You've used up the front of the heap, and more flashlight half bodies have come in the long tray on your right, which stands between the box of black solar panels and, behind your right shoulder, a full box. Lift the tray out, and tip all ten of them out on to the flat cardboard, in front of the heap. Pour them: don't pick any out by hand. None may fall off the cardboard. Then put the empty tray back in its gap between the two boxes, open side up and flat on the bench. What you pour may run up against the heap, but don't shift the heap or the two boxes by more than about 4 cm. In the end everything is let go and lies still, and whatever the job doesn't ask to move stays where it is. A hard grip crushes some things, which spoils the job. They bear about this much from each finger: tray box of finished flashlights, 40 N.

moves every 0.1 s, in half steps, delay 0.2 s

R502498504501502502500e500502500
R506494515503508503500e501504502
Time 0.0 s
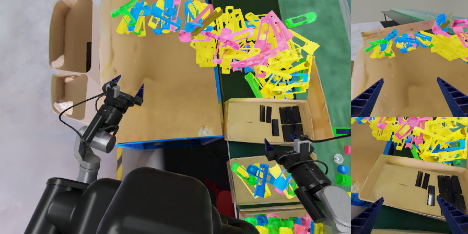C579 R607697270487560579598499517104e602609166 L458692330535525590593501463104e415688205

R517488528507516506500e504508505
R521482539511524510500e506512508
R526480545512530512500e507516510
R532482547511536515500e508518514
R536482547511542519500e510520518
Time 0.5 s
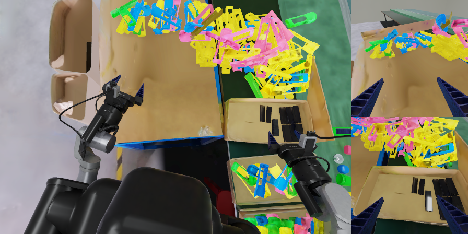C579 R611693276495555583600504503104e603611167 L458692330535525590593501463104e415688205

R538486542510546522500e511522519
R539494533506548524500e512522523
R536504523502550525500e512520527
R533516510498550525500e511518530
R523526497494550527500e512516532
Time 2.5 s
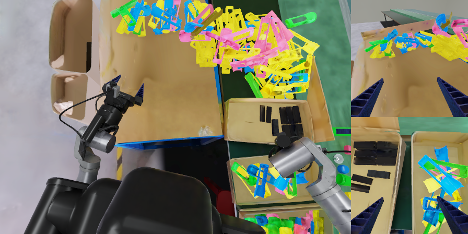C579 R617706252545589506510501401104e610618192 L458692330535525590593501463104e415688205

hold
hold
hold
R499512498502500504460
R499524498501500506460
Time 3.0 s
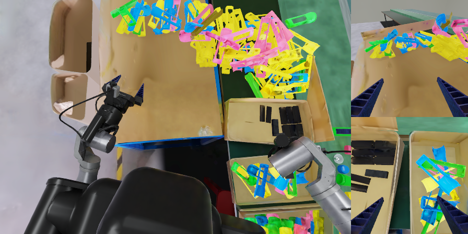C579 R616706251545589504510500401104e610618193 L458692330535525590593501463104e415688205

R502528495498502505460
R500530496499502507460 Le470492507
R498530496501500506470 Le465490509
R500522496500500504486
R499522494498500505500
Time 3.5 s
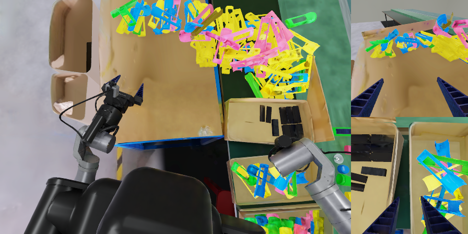C579 R616712251541591505510501400037e610621192 L457692330535526590593500464104e413687206

R500526496498500505500
R499530494499502507500 Le473492508
R500530496501502506500 Le471492508
R499530494498500505500
R499522494
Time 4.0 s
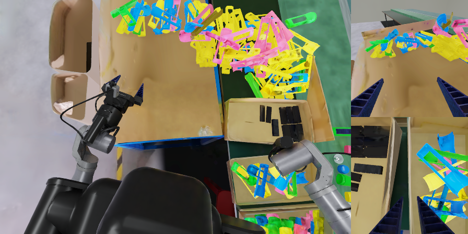C579 R616718251536593504510501400029e610624191 L457692330535526590593501464104e410686207

R502520499
R501526502
R497530499 Le481494506
R500530500 Le481494506
R500530500
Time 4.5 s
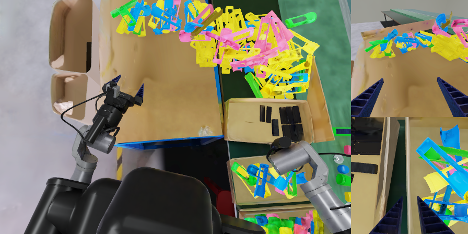C579 R616725250534594503510500400029e609629191 L458692330535526590593501464104e408686207

R500522500
R500520500
R503524501
R499530498
R500530500
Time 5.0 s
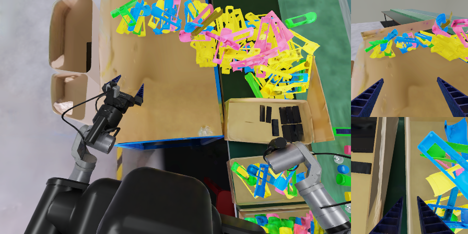C579 R616731250534594503510500400029e609634191 L458692330535526590593501463104e407685208

R500518500 Le487496506
R500516500 Le487494506
R500522500
R499522498
R502514499
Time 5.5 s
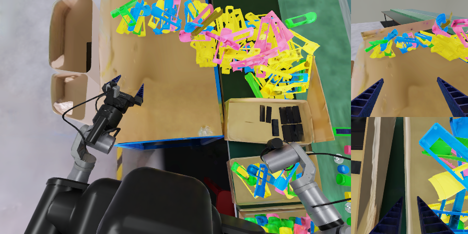C579 R616737250534594503510500400029e608639192 L458692330535526590593501463104e405685208

R503506501501500502472
R500502500501500502472
R502500499500500500486
R502500504502500499495
R501500502502500499495
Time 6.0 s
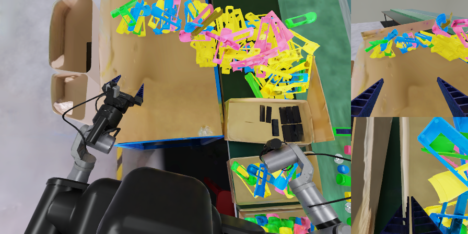C579 R615740249534594503509500400006e607641192 L458692330535526590593501464104e405685209

R501500502502500499495
R501484502 L492492501
R501470502497500499495 L481484502502498499500
R503444503496500500495 L465470505504494498500
R504428505496498500495 L455464507505494498500
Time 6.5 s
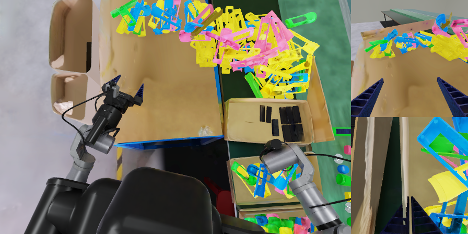C579 R615738249534594503509500400006e608639192 L457691330535525590593501463104e404684209

R507406506 L442452508508492499500
R502396504 L432446508508492499500
R498390510501496497495 L430442509508492499500
R488390512501494497495 L428440510508490499500
R469398524501490497495 L430440509508490499500
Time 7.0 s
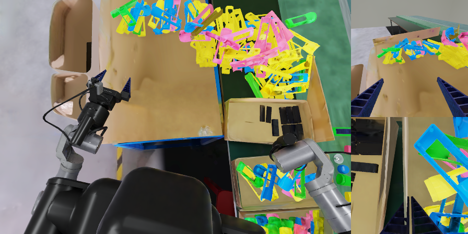C579 R615717249533594500509497400006e610625192 L444680332531519593595500469104e397680208

R456406535503484497495 L430442509508490499500
R444414542504482500495 L432442508508492499500
R446416541506480499495 L433442507508492499500
R440420544507480501495 L432442508508490499500
R440420544507480501495 L432444508508490499500
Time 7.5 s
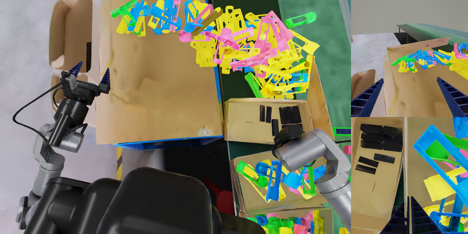C579 R605693256533594505520498402006e610614196 L427665334524512596597500476104e388674207

R438422547507478501495 L432444508509492500500
R437424545509478500495e493490553 L430444509506492499500
R433426547510478502495e489478555 L430444509506490499500
R437426545509480500495 L430444509509490500500
R435426546508480503495 L430444509508490499500
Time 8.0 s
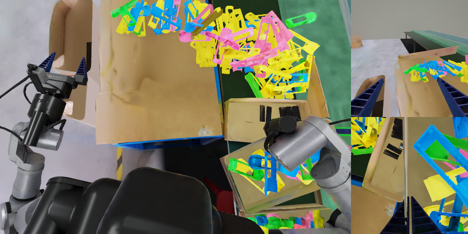C579 R590676266530594515536503407006e609616206 L412652336518506598598500482104e382667207

R431426548509478505495e479466557 L427444508508490499500
R433428547511480504495 L429442507509492500500
R435432546511480504495 L431446506507490501500
R446444537508482503495 L441454506506492499500
R456452530506486504495 L452462506506494499500
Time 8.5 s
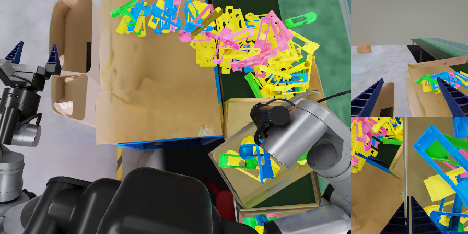C579 R571656278522593528554512417006e604610222 L394635339510497599600501490104e376659208

R477474517503494501495e489476509 L470482502
R494492507e497484499 L489496500
hold
hold
hold
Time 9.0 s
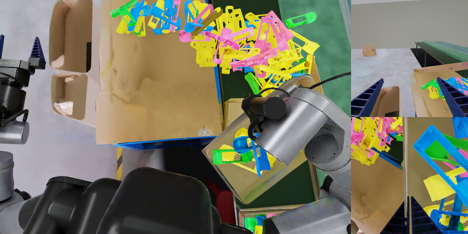C579 R563649283518593532560516422006e600604227 L386629340506494600600501494104e374656208

hold
hold
hold
R493502505501498502495e499500503
R473508518499494507495e492504517
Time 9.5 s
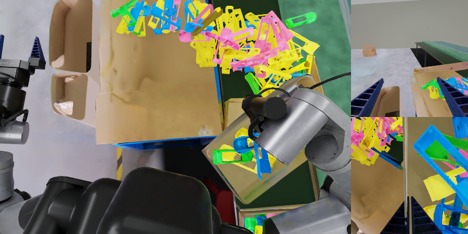C579 R563648283518593533560516422006e600604228 L386629340506494600600501494104e374656208

R446518537497490512495e480510539
R417528554496484515495e468516558
R393538564495480518495e455518572
R373546569493480518495e440520581
R357554567494478516495e425520583
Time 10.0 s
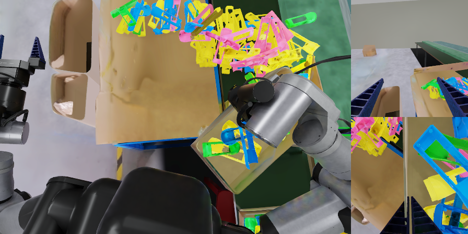C579 R550653292506595532565520427006e595607236 L386630340506494600600501494104e374656208

R343562565495476513495e410518583
R340570557495476509495e396518576
R339576551498476505495e384516568
R344582542502476499495e378516556
R355582533507476495495e374514542
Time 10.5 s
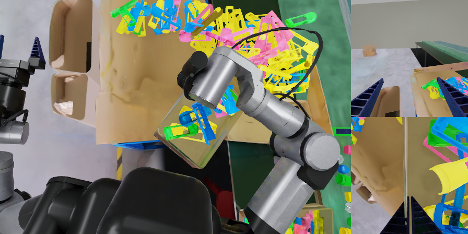C579 R510668309488595527577526442006e573612256 L386630340506494600600501494104e374656208

R366580524509474492495e377514528
R384576518510476489495e381514517
R400568516512478488495e391514506
R417556515515480489495e408512499
R435542511516484491495e427510493
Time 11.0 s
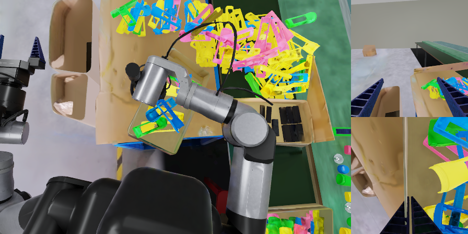C579 R474689316486594531589525463006e542615265 L386629340506494600600501494104e374656208

R455530507512488493495e447508493
R474518505507492495495e467504495
R491506504e488502497
hold
hold
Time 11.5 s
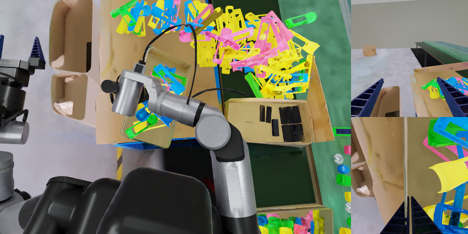C579 R461697317488592538594523475006e527618264 L386629340506494600600501494104e374656208

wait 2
R489498505501498506495
R479498511503496512495
R477496517504496514495
R476496515503496512495
R476496515503498512495
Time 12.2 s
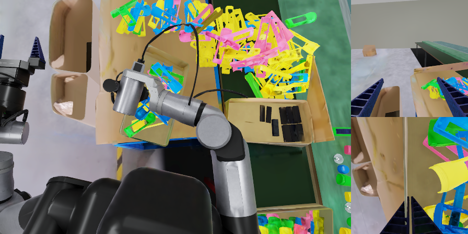C579 R458697319483590539594528478006e528619264 L386629340506494600600501494104e374656208

R477494517502498514495
R478492519503496516495
R478492520503496516495
R480492520503496516495
R481492517502498514495
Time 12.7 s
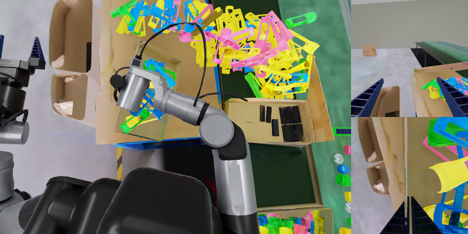C579 R452695323470586541590540482006e529621265 L386629340506494600600501494104e374656208

R485490520502498514495e507500501
R485486522503496516495e510500502
R490484526505496515495
R489486525503498516495
R488488518502498514495
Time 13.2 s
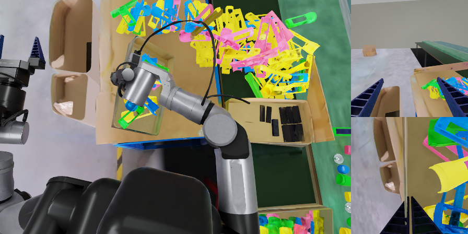C579 R447693328457580542585552487006e531623265 L386629340506494600600501494104e374656208

R484478529503498523495
R478466540504496533495
R479464542504502540495
R479468537504508540495
R479474527503510538495
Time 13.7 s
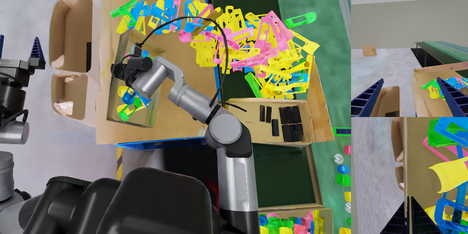C579 R443687336440568543572569492006e535629265 L386629340506494600600501494104e374656208

R480474524505512537495
R487480515507512536495
R491484508508512538495
R505492498507514536495
R518496490506514534495e547556477
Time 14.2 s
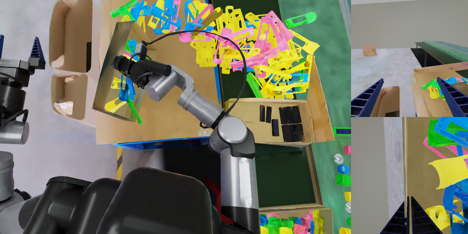C579 R439681342427545551547588491006e540638263 L386629340506494600600501494104e374656208

R521498484509510526495e536582462
R522496486506510524495
R523490488504510524495
R513490490504506518495
R513490490505504515495
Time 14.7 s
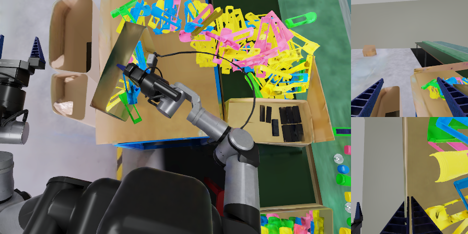C579 R445681341425520564521598494006e549657255 L386629340506494600600501494104e374656208

R517486488507506516495
R525492487506508519495
R516492491505506515495
R516490491506504515495
R519486487508504518495
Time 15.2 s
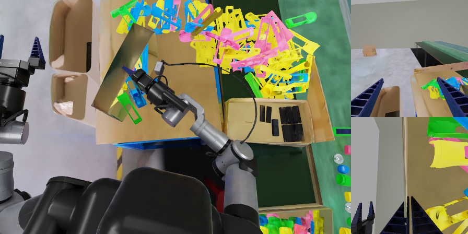C579 R450680339428507569507600497006e552668247 L386629340506494600600501494104e374656208

R524492485508504518495
R515496489506504513495
R514494487506504513495
R520490485507504516495
R522492481507502516495
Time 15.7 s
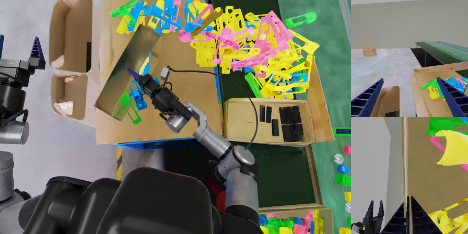C579 R455679337431494572495600503006e554672242 L386629340506494600600501494104e374656208

R516496486505502511495
R514496487505502511495
R520492485506502515495
R523494483507502516495
R517498488505502511495
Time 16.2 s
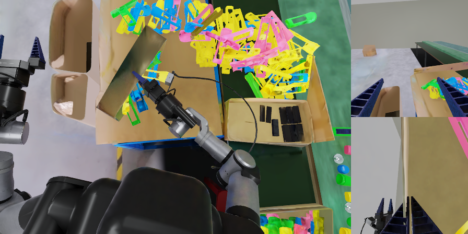C579 R460678334434482573483598509006e556674238 L386629340506494600600501494104e374656208

R516498486507502510495
R521492482508502514495
R522496481506504515495
R516496486505502511495
R513494485506502513495e498500501
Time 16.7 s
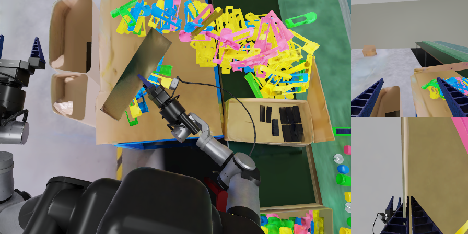C579 R466677330438470573473595516006e557676236 L386629340506494600600501494104e374656208

R517488484509502516495
R520490480511502515495
R512492488507500510495
R510492489505500511495
R515484485506502515495
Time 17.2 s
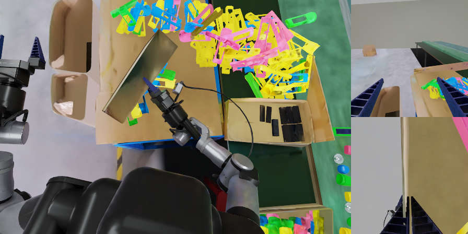C579 R471676327444459572463590523006e556677235 L386629340506494600600501494104e374656208

R518484481507502516495
R514490487505500511495
R516480486508500514495
R520468480514502522495
R510456483515502524495
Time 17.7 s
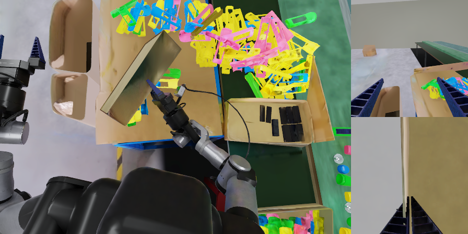C579 R475673324450449570454584528006e553678234 L386629340506494600600501494104e374656208

R502450490512500523495
R500440496509500516495
R497440499506500508495
R486434508501498502495e524482520
R471434519496498495495e526478526
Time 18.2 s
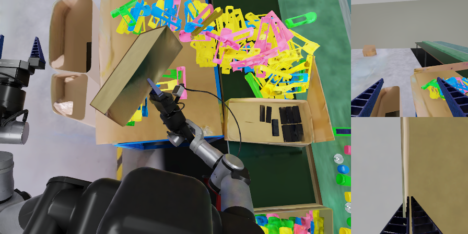C579 R477662321460436565442573536006e548679234 L386629340506494600600501494104e374656208

R470432511494490485495
R481432506489488479495
R500444500488484477495
R501456488488478477495
R509470492488480473495
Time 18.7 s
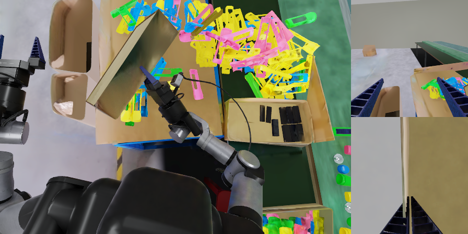C579 R472647325449447567450582527006e562672238 L386629340506494600600501494104e374656208

R509470490490480472495
R509472490489482470495
R509472492490486467495
R510464489490490467495
R512460488492494466495
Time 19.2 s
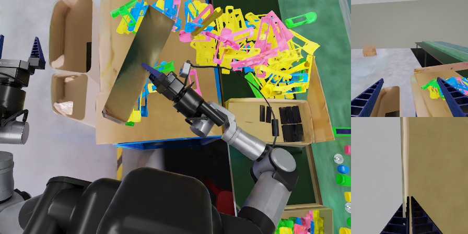C579 R475642324426473562472596509006e580656241 L386629340506494600600501494104e374656208

R514458483492496466495
R518456481492498466495e514480496
R522454480490498467495
R520454480492498466495
R520454476493498464495
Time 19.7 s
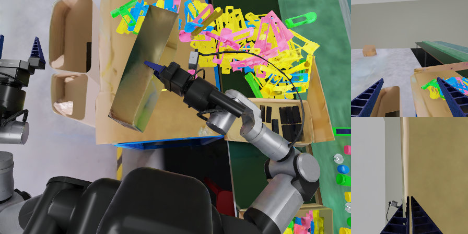C579 R478636322420502560501600499006e588646240 L386629340506494600600501494104e374656208

R522454475493498464495
R522452475493498464495
R524454476491500465495
R514470487496500480495
R502484499
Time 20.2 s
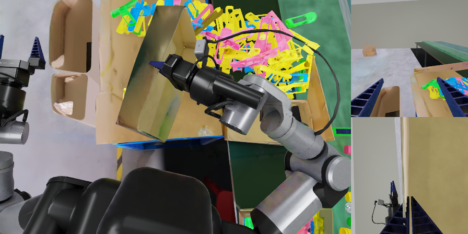C579 R485625315427537557537592488006e591622244 L386629340506494600600501494104e374656208

hold
hold
hold
R513516499497504497495e506498493
R554560505488512483495e518492481
R616616506476526465495e531484462
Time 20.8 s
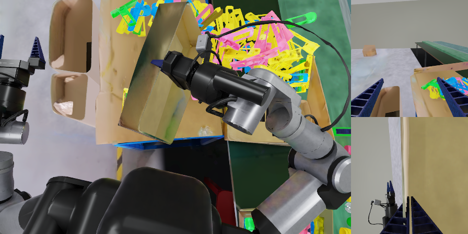C579 R487623315429542557542590487006e591616243 L386629340506494600600501494104e374656208

R679656494464540453495e541478445
R732672466456550445495e548472426
R777670429451560438495e547468414
R799648384447568438495e541466405
R673578417469540464495e523480444
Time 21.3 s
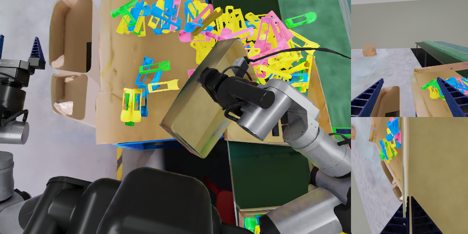C579 R522652313464574557560565453006e599612233 L386629340506494600600501494104e374656208

R667554394470540465495e517480440
R721552336458558455495e518472418
R738540295452566451495e515470406
R674512308459554461495e507476421
R618498346469542470495e502482440
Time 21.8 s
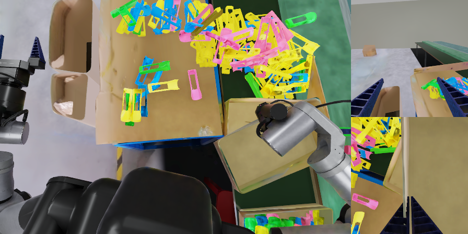C579 R589677277531593521536509407006e606604211 L386629340506494600600501494104e374656208

R564494406481524482495e500488465
R523498462492508492495e500496485
R505500491
hold
hold
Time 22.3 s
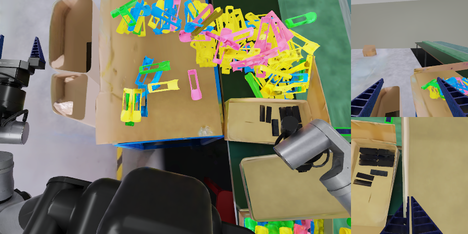C579 R611677250550587493511486402006e607600200 L386629340506494600600501494104e374656208

hold
R503510497501502502495
R504522498502502504495
R505530496502502504495
R505530496502502504495
R505530496502500504495
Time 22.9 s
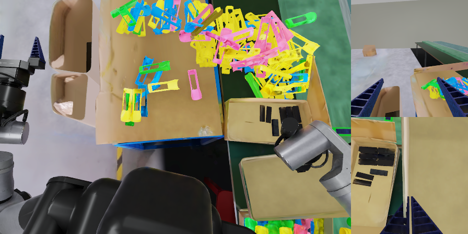C579 R611680250548587494511488401006e607601199 L386629340506494600600501494104e374656208

R505530496502500505495
R505528496
R505528496502502504495
R504530498
R507530495502502504495
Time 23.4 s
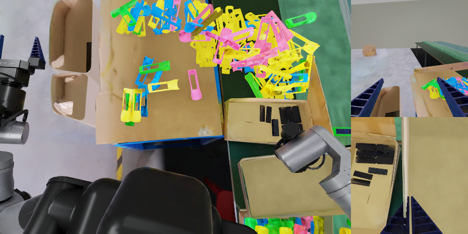C579 R612687250545589496511490401006e607601197 L386629340506494600600501494104e374656208

R505530496
R507530495502502504495
R503530497502502505495
R505528496
R507526497502502504495
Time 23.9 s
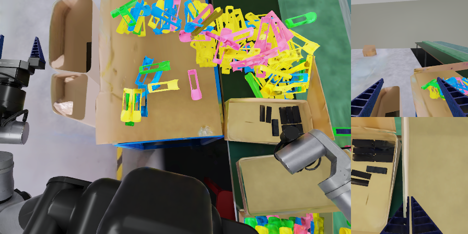C579 R613694250542591498511493401006e607602197 L386629340506494600600501494104e374656208

R504530498
R507530495502502504495
R503532497501500506495
R507530495502500504495
R505530498502502504495
